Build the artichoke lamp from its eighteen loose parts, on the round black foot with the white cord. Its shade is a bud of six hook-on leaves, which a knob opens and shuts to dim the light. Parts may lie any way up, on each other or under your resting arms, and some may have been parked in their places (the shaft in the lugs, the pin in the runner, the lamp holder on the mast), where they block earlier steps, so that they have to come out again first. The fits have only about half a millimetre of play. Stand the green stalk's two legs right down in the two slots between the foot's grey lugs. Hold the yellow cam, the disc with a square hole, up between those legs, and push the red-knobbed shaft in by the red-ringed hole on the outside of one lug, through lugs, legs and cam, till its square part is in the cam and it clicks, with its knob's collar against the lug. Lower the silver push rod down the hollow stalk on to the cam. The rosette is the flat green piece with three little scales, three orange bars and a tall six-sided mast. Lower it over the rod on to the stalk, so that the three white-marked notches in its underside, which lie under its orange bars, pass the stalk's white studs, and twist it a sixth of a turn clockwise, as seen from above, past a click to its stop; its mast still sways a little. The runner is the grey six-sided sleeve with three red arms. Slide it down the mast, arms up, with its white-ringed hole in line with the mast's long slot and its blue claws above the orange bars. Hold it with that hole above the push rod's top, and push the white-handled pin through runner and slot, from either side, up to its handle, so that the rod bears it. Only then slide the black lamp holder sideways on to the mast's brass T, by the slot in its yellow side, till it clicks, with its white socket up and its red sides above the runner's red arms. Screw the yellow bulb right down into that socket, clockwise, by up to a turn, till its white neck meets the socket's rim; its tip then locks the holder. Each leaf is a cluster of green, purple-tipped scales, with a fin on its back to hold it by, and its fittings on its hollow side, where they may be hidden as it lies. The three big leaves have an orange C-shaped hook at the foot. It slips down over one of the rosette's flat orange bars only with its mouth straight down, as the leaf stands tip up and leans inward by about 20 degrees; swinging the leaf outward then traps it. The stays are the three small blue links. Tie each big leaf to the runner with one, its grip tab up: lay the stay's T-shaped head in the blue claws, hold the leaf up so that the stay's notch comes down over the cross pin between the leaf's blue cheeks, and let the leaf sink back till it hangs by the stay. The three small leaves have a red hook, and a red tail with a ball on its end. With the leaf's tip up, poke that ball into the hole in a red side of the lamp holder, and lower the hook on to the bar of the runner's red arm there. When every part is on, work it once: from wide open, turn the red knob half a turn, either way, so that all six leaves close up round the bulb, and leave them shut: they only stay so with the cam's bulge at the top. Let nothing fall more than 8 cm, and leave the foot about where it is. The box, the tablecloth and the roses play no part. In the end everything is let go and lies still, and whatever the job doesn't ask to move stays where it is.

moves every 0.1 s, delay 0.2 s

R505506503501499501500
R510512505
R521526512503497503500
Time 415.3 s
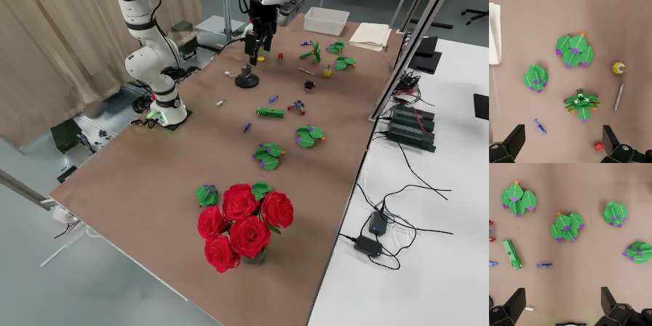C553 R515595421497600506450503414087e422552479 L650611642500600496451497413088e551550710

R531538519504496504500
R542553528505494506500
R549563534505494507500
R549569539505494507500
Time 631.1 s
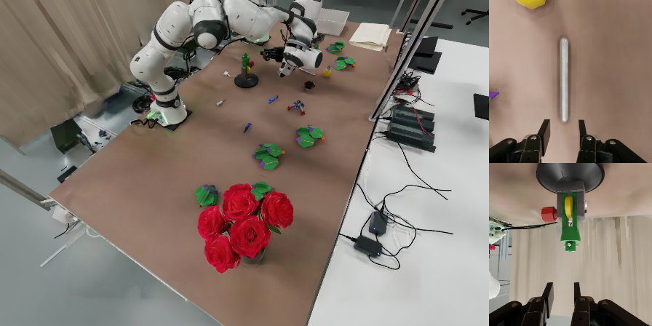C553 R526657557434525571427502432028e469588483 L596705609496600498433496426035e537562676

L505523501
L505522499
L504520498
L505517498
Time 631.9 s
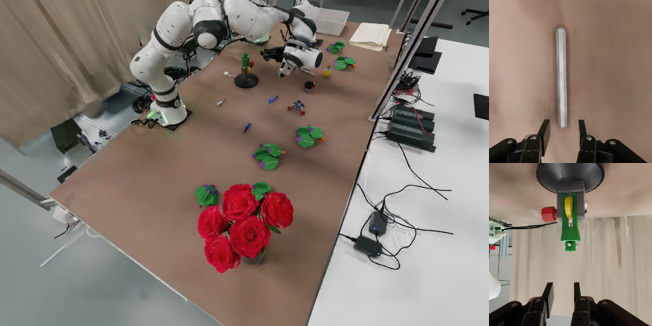C553 R526657557434525571427502432028e469588483 L595712610495600496432494427035e539564673

L507515497
L507512497
L507510496
L507509495
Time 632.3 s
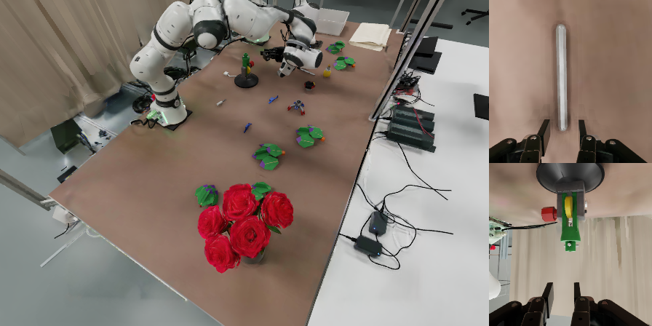C553 R526657557434525571427502432028e469588483 L595714611495600497432494427035e539565671

L507509495
L507509495
L507509496
L507509496
L506508496
L505507496
L504506497
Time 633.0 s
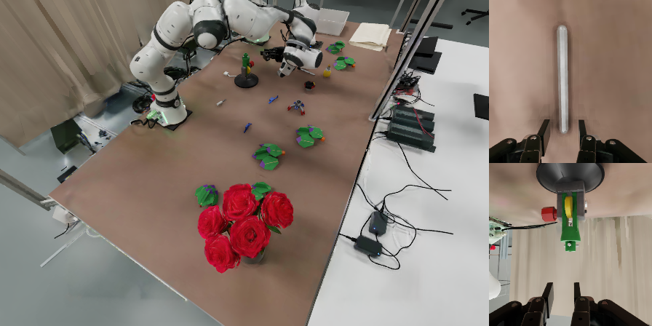C553 R526657557434525571427502432028e469588483 L596715610495600497432495427035e539566671

L504506497
L504505497
L504505497
L504505497
L504506498
L504506498
L503505498
L503504498
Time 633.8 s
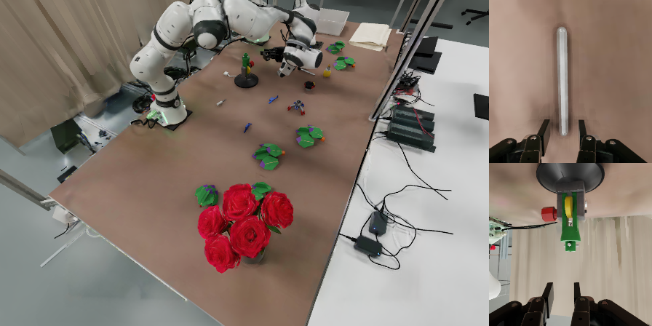C553 R526657557434525571427502432028e469588483 L596716610496600497432495427035e539566670

L502504498
L502503498
L502504498
L502504498
L502504499
L502504499
L502503499
L502503499
L502503499
L502503499
L502503499
L502503499
L502503499
L501502499
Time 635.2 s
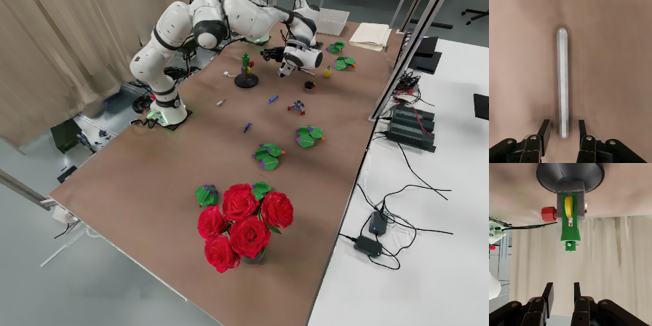C553 R526657557434525571427502432028e469588483 L597716610496600498432496427035e539567669

hold
hold
hold
L499499500500500501465
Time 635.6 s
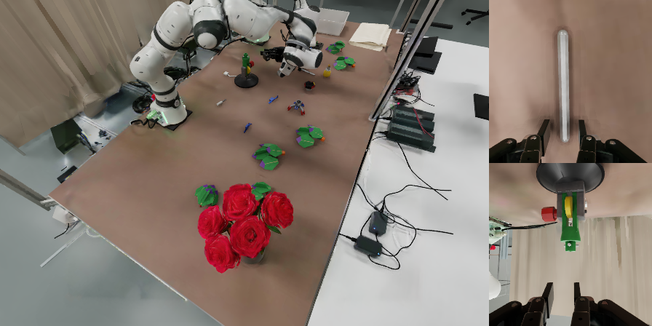C553 R526657557434525571427502432028e469588483 L597717609497600498432496427035e539568668

L499499500500500501465
L499499500500500501466
L499499500500500501483
L498499500500500501490
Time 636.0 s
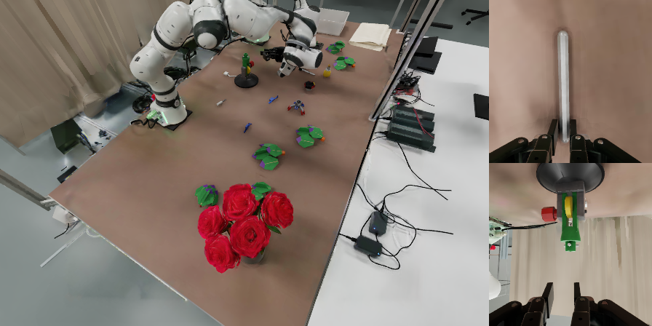C553 R526657557434525571427502432028e469588483 L597717609497600498432496427011e539568668

L498499501500500501490
L498499501500500501490
L498499501
L498499501
L498499501
L498499501
L498499501
L498499501
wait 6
R496500503498499500500 L499492500
R492500506496497499500 L499485500
R483501512492493499500 L492471495500497503490
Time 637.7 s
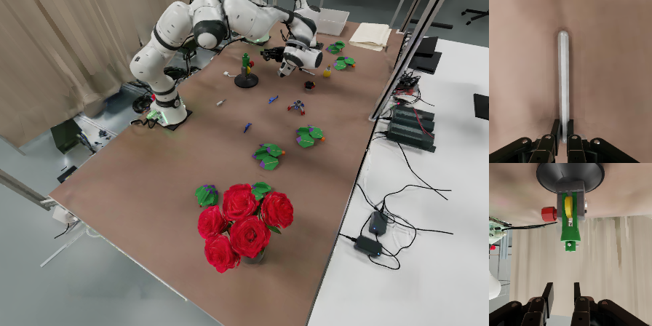C553 R526657557434525571427502432028e469588483 L597717609495600498432495427011e539567669

R475501517488490498500 L485459489500494506490
R462501522480484495500 L469448479500488512490
R453499524475480493500 L456442471501483517490
R444495524469477489500 L449438469502482519490
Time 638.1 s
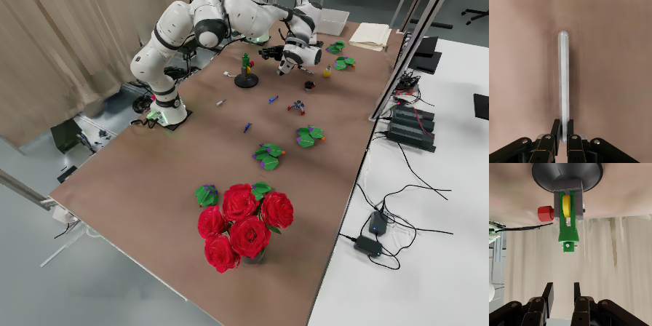C553 R522658562429528565432498427028e469586487 L591709606487599497436489424011e539564673

R438492523466475486500 L448436469504481520490
R438489517464475482500 L450434471505482519490
R441488511465476479500 L451433473506483519490
R447487505466478476500 L454431478507485517490
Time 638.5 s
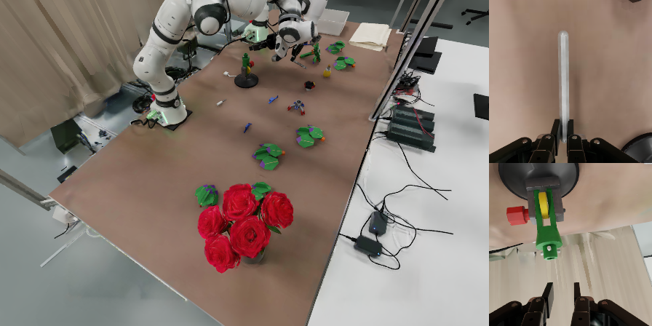C553 R503657573420553529454478414028e462577501 L571687596461592495456477413011e540559682

R452488500468479473500 L455430482507487517490
R459494497470480470500 L457428487508489515490
R465500495472480468500 L458426491509490515490
R471508496475480467500 L456427495511491515490
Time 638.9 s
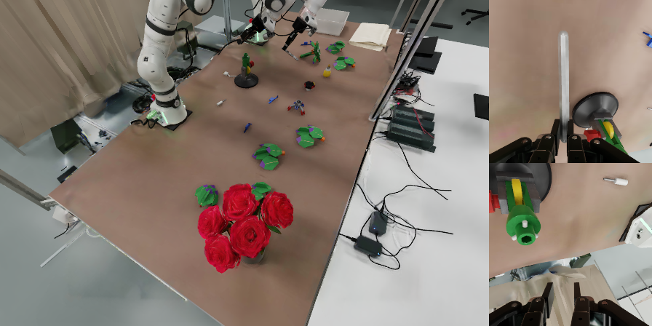C553 R489653578434574491468461414028e449567511 L556664591443582496470475408011e540556688

R477515496479479466500 L453429497513492515490
R482516498483479466500 L443444496516494519490
R487515499487479467500 L434457493518496522490
R490509501490480469500 L429484486520498526490
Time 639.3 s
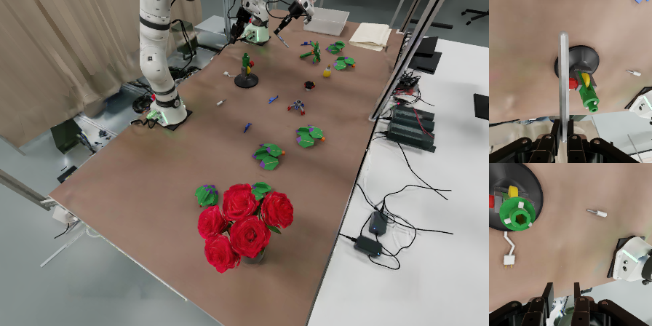C553 R480659582464586463473453416028e437561517 L539641592426568501479479404011e540554690

R493503502493480471500 L428507479521499529490
R495498503496481474500 L436520474521499531490
R496495504497482476500 L445524471521499531490
R497493504499484479500 L460517472518499529490
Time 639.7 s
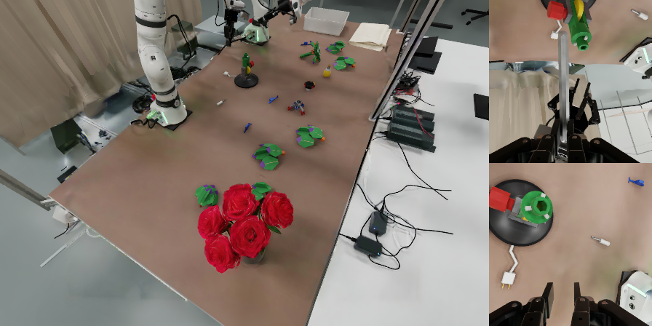C553 R476662586491588454478453414028e429558520 L517633590409541509484486402011e539558684

R497492504499485480500 L471508474516499526490e509538452
R499491503500487483500 L482506479513499520490e511532464
R500491502500489485500 L490508483511500515490
R501490501501491487500 L497514488509500508490
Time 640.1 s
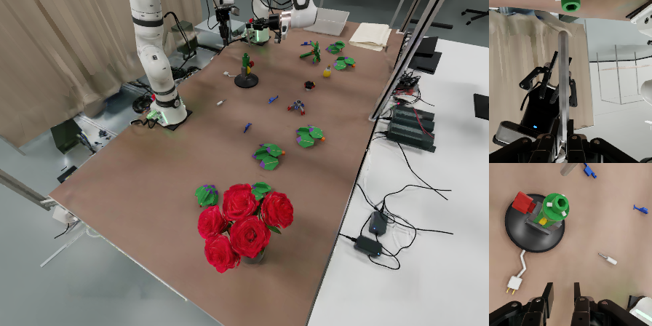C553 R473663590512588454485456412028e422555520 L503635583401508512487493401011e539567669

R503490500501493489500 L500520492508500503490
R505490497501495490500 L501519494507500499490
R506490495500497492500 L501516495507500498490
R507490494500498493500 L500513495506500498490
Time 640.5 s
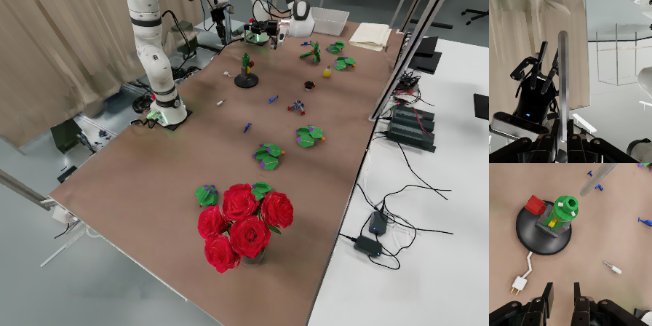C553 R471663592521587456489457410028e419554519 L503636582401499512488494401011e541571665

R507490495500499493500 L500513495506500498490
R508490495500499493500 L500513495506500498490
R507490495500499494500 L500513496506500498490
R507490495500499494500 L500513496506500498490
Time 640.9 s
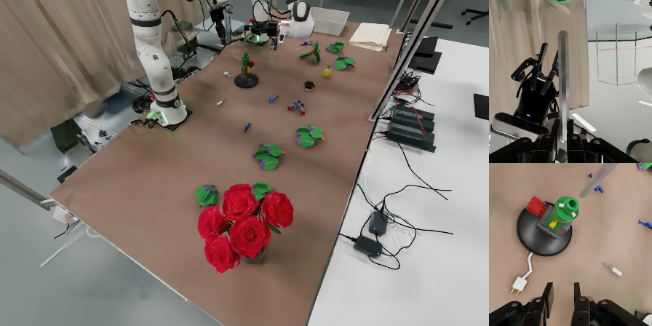C553 R471663592522587456489457410028e419554519 L503636581401499512488494401011e541572664

R507490495500499494500 L500513496506500498490
R507490495500499494500 L500513496506500498490
R507490495500499494500 L500513496506500498490
R507490495500499494500 L500512496506500498490
R505491495500499495500 L500510496504500498490
R503494496500499496500 L500507496
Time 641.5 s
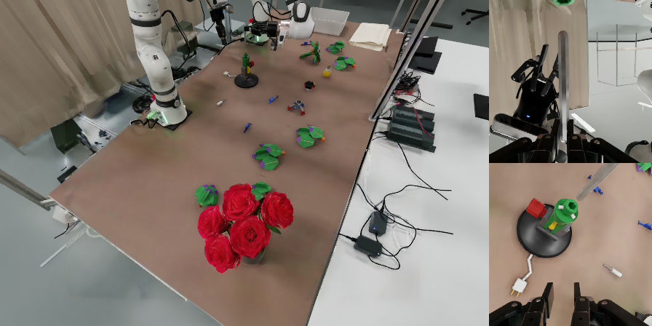C553 R473662591524586456488457410028e418554519 L503638581401499512488498401011e541573664

R501497497 L500504497
R501499499 L501502497
L501502498
L500502498
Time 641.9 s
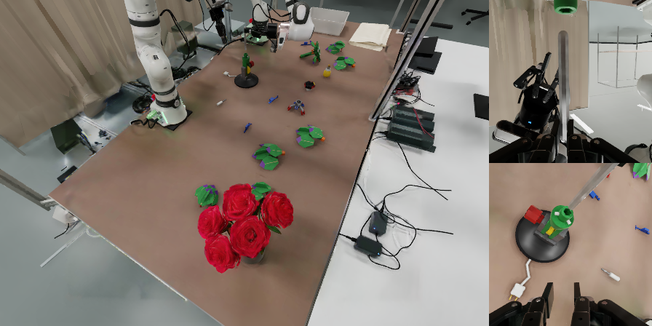C553 R473660590526586456488458410028e416553518 L503639581401499512488499401011e541573663

L500502498
L500502498
L500502498
L500502498
L500502498
L500502498
L500502499
L500502499
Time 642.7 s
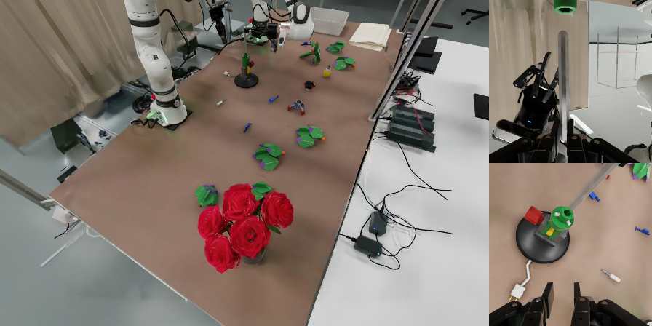C553 R473660590527586456488458410028e416553518 L503639580401499512488499401011e541573663

hold
hold
hold
hold
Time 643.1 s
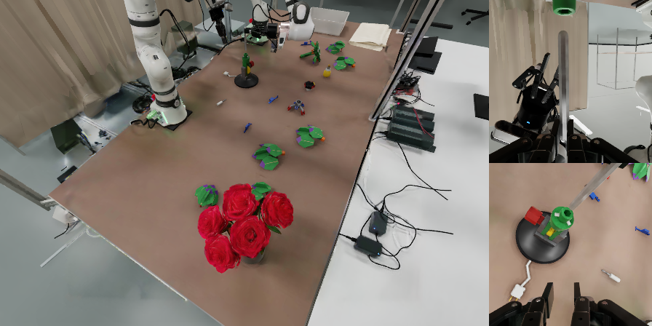C553 R473660590527586456487458410028e416553518 L503640580401500512488500401011e541574663

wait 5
L501502500
L501504499
L501504499
L501503499
hold
hold
hold
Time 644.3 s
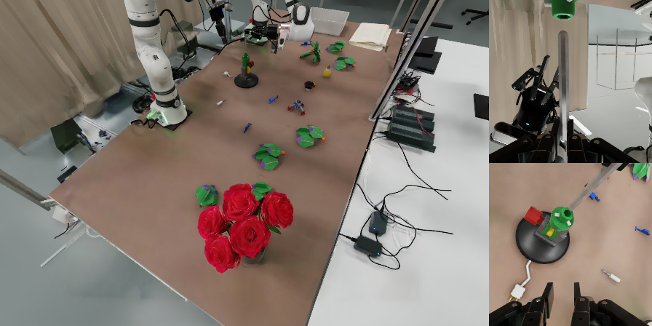C553 R473660590527586456487458410028e416553518 L503641580401500512488500401011e541574662

hold
L500502501500501500490
L500505501500502501490
L500508501
L500510501500503501490
L501511502500504502490
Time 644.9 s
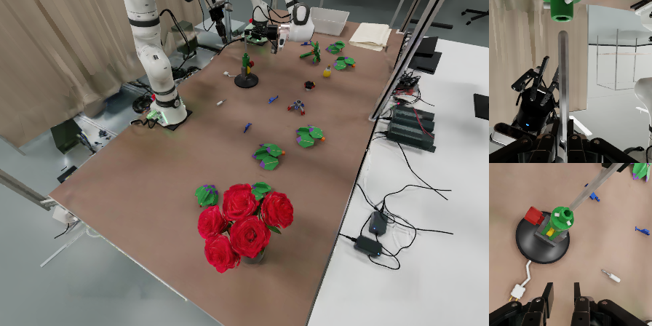C553 R473660590527586456487458410028e416553518 L503641579401500512488500401011e541575661

L501507503500503502490
L501504503499503501490
L501500504
L501498504
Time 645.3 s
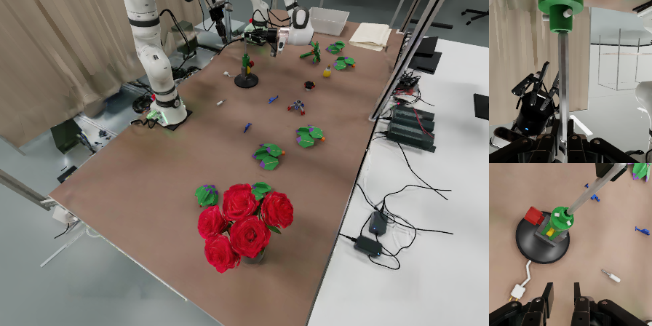C553 R473660590527586456487458410028e416553518 L503645579401499513487502401011e542577660

L501498504
L501498504
L501499505
L501499505
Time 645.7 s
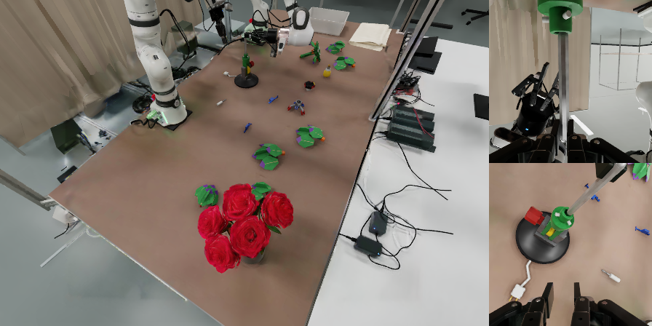C553 R473660590527586456487458410028e416553518 L503644579401499514486501401011e542578659

L501499505
L501499505
L501499505
L501500505
L501500504
L501501503
L501501503
L501501503
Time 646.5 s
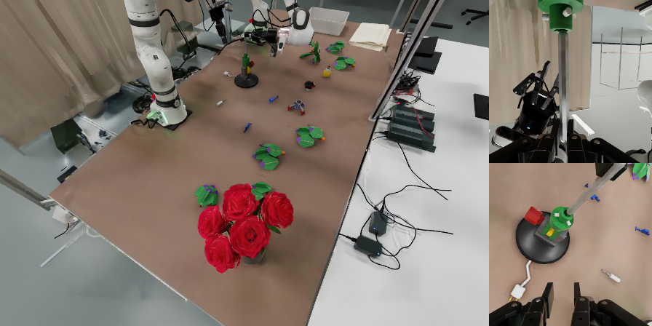C553 R473660590527586456487458410028e416553518 L503644579401499515485501401011e542578659

L501501503
L501501503
L501501503
L501501502
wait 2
L500503500
L500505500
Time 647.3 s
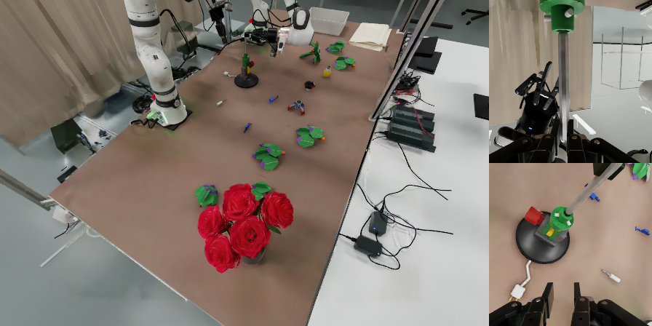C553 R473660590527586456487458410028e416553518 L503644580401499515485500401011e542578659

L500507500
L500508500
L500508500
L500508499
L500506499
L500505499
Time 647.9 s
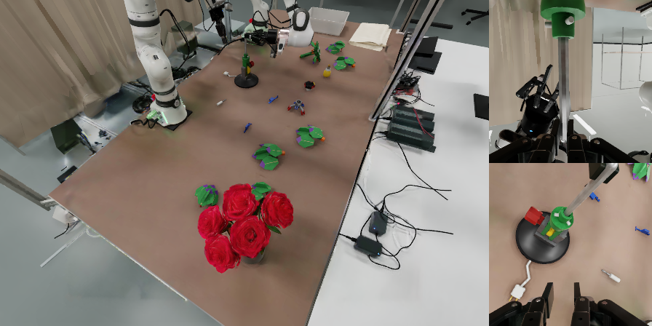C553 R473660590527586456487458410028e416553518 L503646580401499515485500401011e542579658

L500503499
L500502499
hold
hold
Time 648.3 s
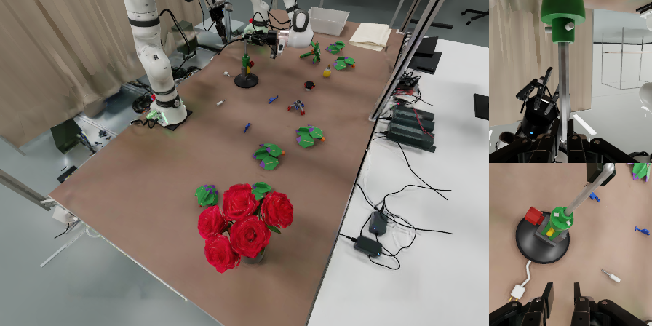C553 R473660590527586456487458410028e416553518 L503647580401499515485500401011e542579658

hold
L500509499
L500516499
L500523499
L500527499
L500527499
L500525498
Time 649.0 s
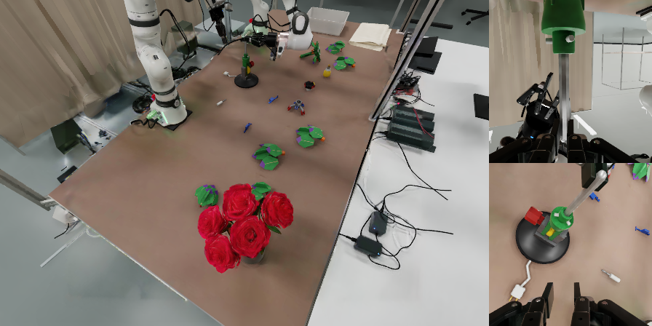C553 R473660590527586456487458410028e416553518 L503652580401499515485500401011e542582656

L500519498
L500516498
L500513498
L500511499
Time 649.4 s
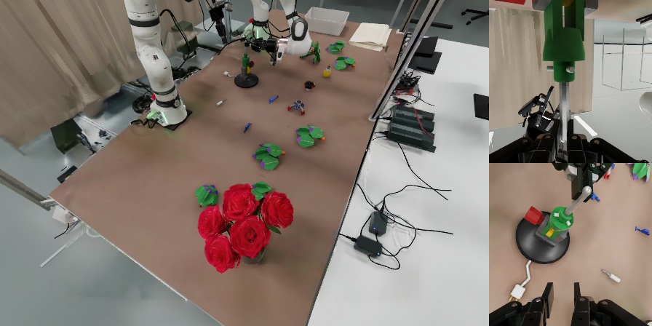C553 R473660590527586456487458410028e416553518 L503658580401499516484500401011e542585654

L500511499
L500511499
L500510499
L500510499
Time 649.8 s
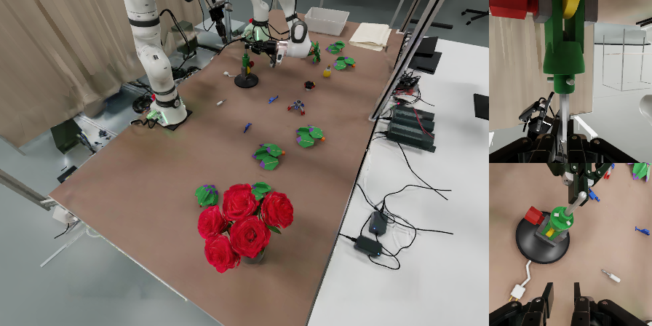C553 R473660590527586456487458410028e416553518 L503661580401499516484499401011e542587653

L500507499
L500505499
L500503499
L500503499
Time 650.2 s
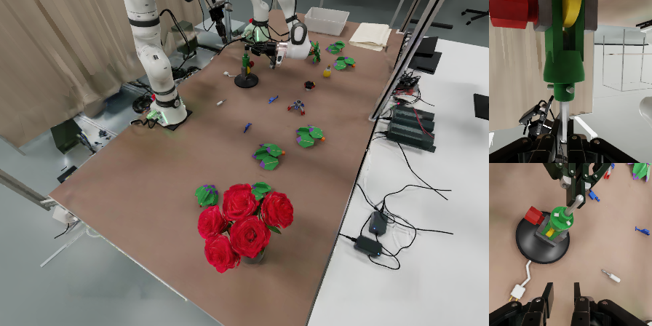C553 R473660590527586456487458410028e416553518 L503663580401499516484500401011e542588652

L500502499
hold
hold
L499501499501499500517
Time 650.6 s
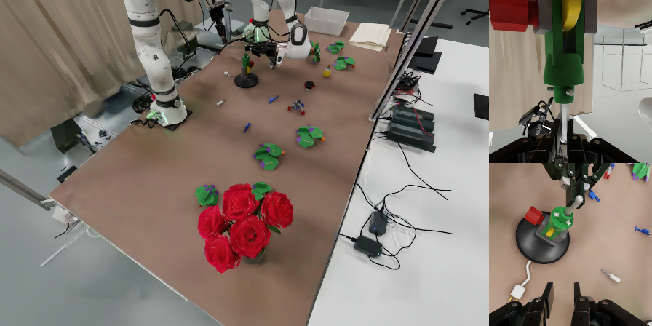C553 R473660590527586456487458410028e416553518 L503663580401499516484500401011e542588652

L499500500501499500517
L499500500501499500517
L499500500501499500506
hold
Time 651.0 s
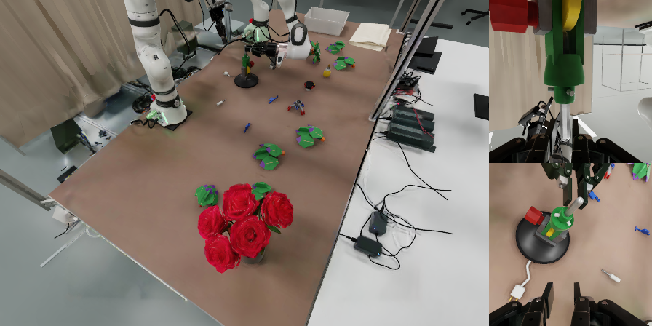C553 R473660590527586456487458410028e416553518 L503663580401499515485500401028e543588652

L498500500
L498500500
L498499501
hold
hold
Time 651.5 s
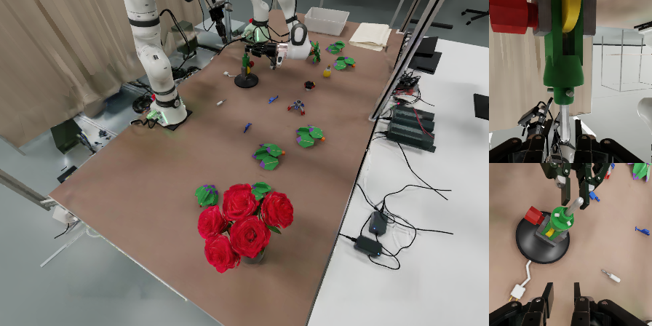C553 R473660590527586456488458410028e416553518 L503664580401499515485500401027e543588652

hold
hold
hold
L499498500
L499498499
L499498499
L499497499
L499497499
L499497499
L499497499
L499497499
L499497499
L499498499
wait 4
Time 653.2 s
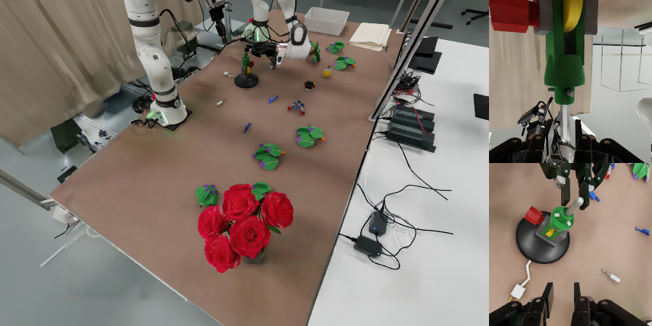C553 R473660590527586456488458410028e416553518 L503663580401499515485501401027e543588652

L507500499
L515499497
L528505503503502497500
L540510510506505495500
L541524533515512487500
L539535553523519480500
L535542567527522475500
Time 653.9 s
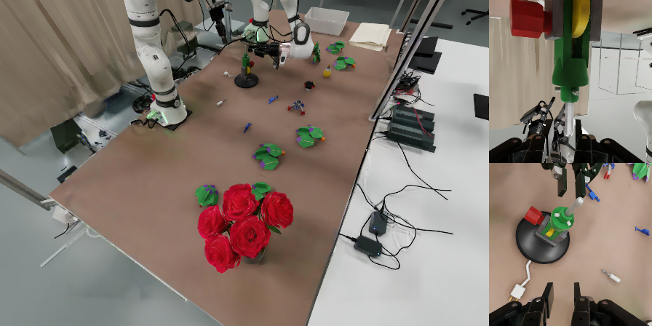C553 R473660590527586456488458410028e416553518 L511666583401503516484508402027e544588652

L532543572529524472500
L535540574528524470500
L539536575528524468500e479499497
L547532573526523467500e478498499
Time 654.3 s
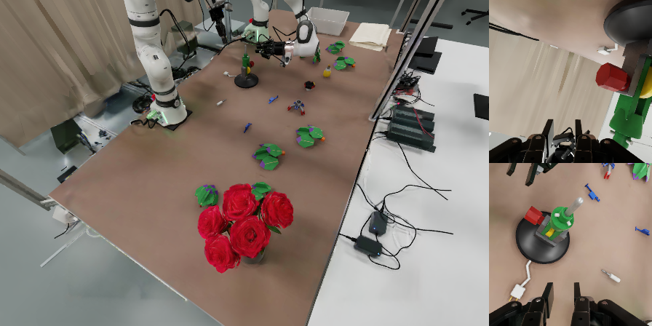C553 R473660590527586456488458410028e416553518 L522678604411521540471541413027e543587653

L555529569523522465500
L563526563520521464500
L568523559518521463500
L573521552515522462519
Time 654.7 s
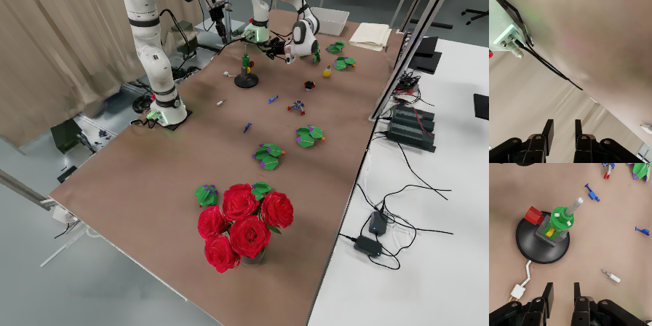C553 R473660590527586456488458410028e416553518 L537688625433535566473570434027e537586652

L577521547513523461519
L582520538511524461518
L586519531509525461500
L588518520506527462500
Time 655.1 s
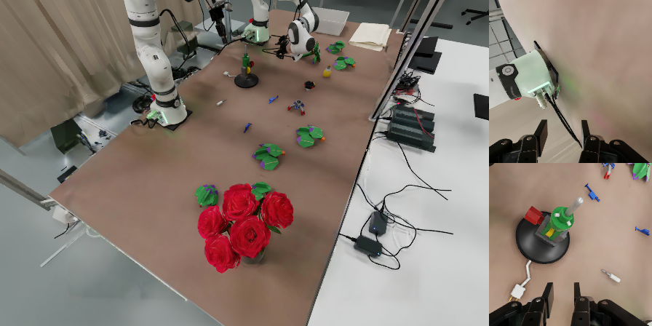C553 R473660590527586456488458410028e416553518 L559695640465546582491585449046e530586653

L589516512505528463500
L584511501502528466500e468518494
L579507492501527468500e469519495
L569502485499525472500
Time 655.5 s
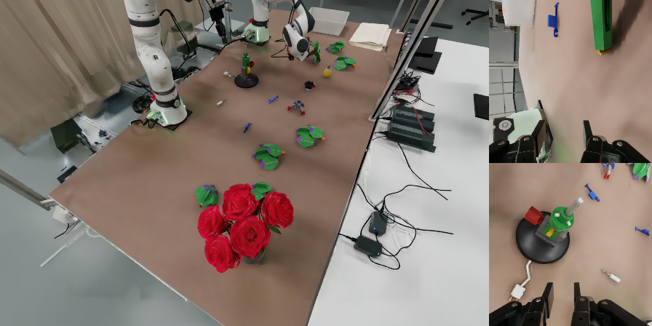C553 R473660590527586456488458410028e416553518 L587702645510550586511586450046e521588652

L562498481498523476500
L552495480498520480500
L544493480499518483500
L535492482500514485500
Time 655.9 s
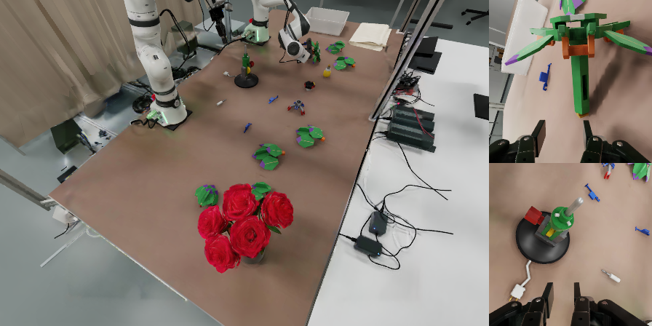C553 R473660590527586456488458410028e416553518 L601705641535549580517580443046e516591652

L530491483500512487500
L523490487501509490500
L519489491502507492500
L516488494503505494500
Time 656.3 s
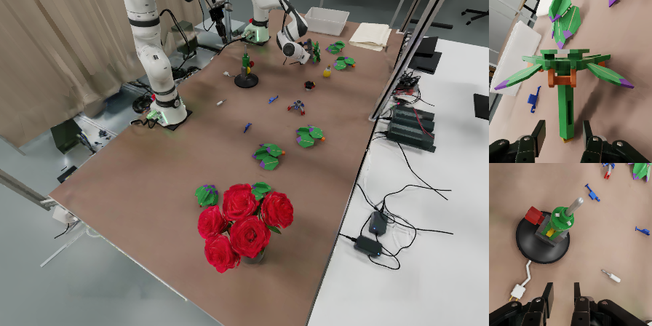C553 R473660590527586456488458410028e416553518 L607706637547548574518577438046e513592652

L515488494503504494500
L514488494503504494500
L514489494503504494500
L514489494503504494500
L513489494503504494500
L513489494503504495500
L513489494503504495500
L513489494503504495500
L513489494503504495500
L513489494503504495500
L511491494503504495500
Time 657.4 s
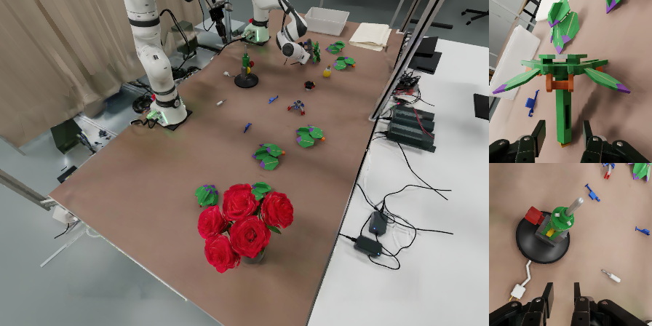C553 R473660590527586456488458410028e416553518 L608705637548548573518577438046e512593652

L508494494502503496500
L505497495501502498500
L504498496
L503498496
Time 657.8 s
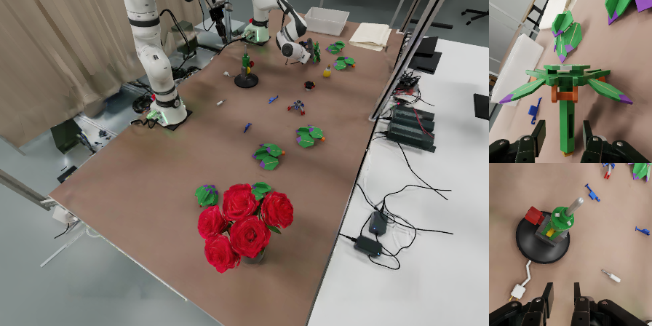C553 R473660590527586456488458410028e416553518 L610703636552545573519577439046e511594652

L503498497
L503499497
L502499497
L502499497
L502499497
L502499497
L502499497
L502499497
L502499497
L502500498
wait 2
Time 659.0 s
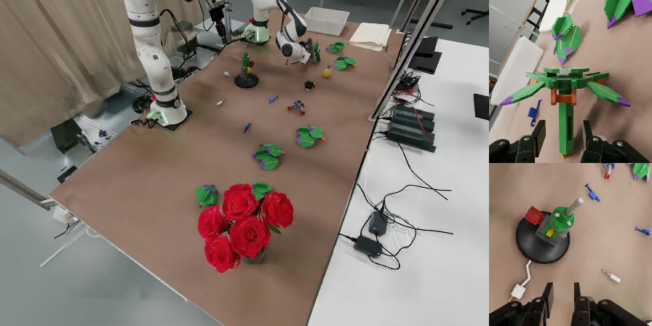C553 R473661590527586456488458410028e416553518 L610703635553544572520576439046e510594652

hold
hold
hold
hold
